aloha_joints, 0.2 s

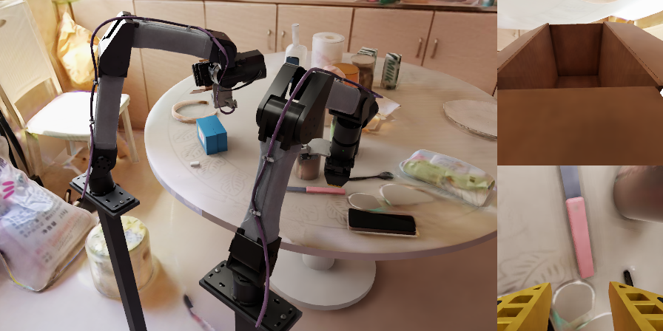R joints 3 110 82 -53 -9 -113, 391 -212 73, 15 17 -97, 87 44 21, 44. L joints -31 106 90 -68 -73 91, 387 213 244, 52 80 -29, -85 52 -8, 72. Camera -427 -637 730, 61 54 -57, 66 -75 0
[-0.544, 1.848, 1.567, -1.188, -1.274, 1.592, 0.78, 0.052, 1.922, 1.432, -0.922, -0.165, -1.976, 0.47]

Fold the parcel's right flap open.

[-0.459, 1.846, 1.737, -1.366, -1.051, 1.589, 0.60, 0.052, 1.922, 1.432, -0.922, -0.165, -1.976, 0.46]
